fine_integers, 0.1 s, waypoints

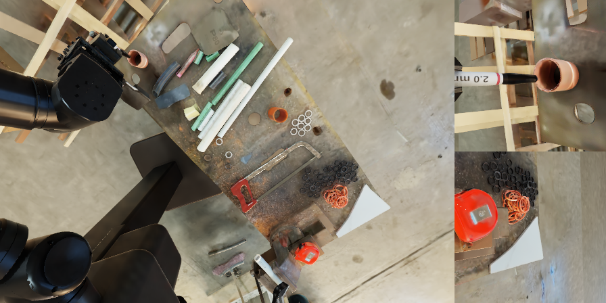R 359 -330 236, 80 22 -56, 27 -96 -1, 107. L 99 601 195, -15 55 -82, -96 -27 -1, 15. Camera 357 362 768, -9 -25 -96, 94 -35 0
35947,-33006,23628,-26457,-3535,-13947,10660,9916,60074,19489,-21433,16244,6635,1491

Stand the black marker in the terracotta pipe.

35947,-33006,23628,-26457,-3535,-13947,10660,10214,60613,18958,-21435,16200,6678,0
